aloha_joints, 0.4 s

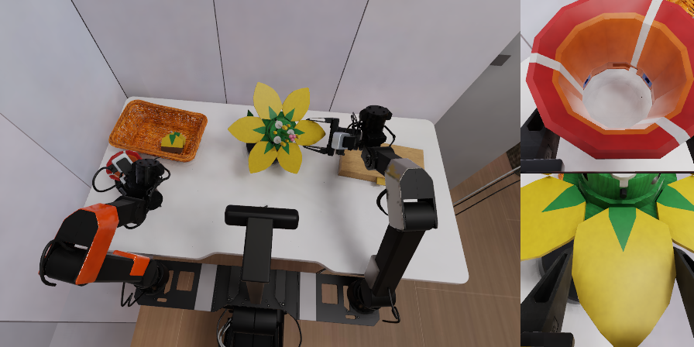R joints 8 112 -71 -20 70 -65, 403 -113 191, 17 98 -13, 74 -3 67, 73. L joints -9 80 -23 -18 47 -31, 277 419 90, 60 65 -47, 73 -69 -2, 78. Camera -106 -4 889, 46 2 -89, 8 -100 1
[-0.150, 1.388, -0.399, -0.320, 0.821, -0.543, 0.81, 0.136, 1.947, -1.245, -0.348, 1.229, -1.138, 0.76]

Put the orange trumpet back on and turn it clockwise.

[-0.523, 1.163, -0.468, -0.092, 0.882, -0.339, 0.62, 0.136, 1.948, -1.245, -0.348, 1.230, -1.138, 0.62]
